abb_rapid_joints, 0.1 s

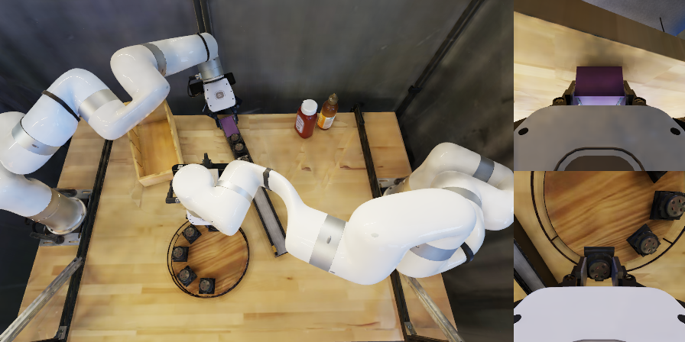R joints 56 66 -80 92 65 81 64, -67 55 111, 0 0 -100, 1 100 0, 32. L joints 30 62 29 115 -60 90 -39, 325 27 27, -63 -22 -74, 34 -94 0, 54. Camera -285 -63 890, 43 -1 -90, -4 -100 -1
T_ROB_R: MoveAbsJ [56.2,65.7,-79.7,91.9,64.8,80.9,64.3], vmax, fine, tool0;
T_ROB_R: g_MoveTo 32.4;
T_ROB_L: MoveAbsJ [30.0,61.6,29.2,115.1,-60.2,89.6,-39.3], vmax, fine, tool0;
T_ROB_L: g_MoveTo 54.1;

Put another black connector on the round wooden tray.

T_ROB_R: MoveAbsJ [51.8,67.8,-77.8,96.7,66.0,80.7,66.6], vmax, fine, tool0;
T_ROB_R: g_MoveTo 0.0;
T_ROB_L: g_MoveTo 12.5;
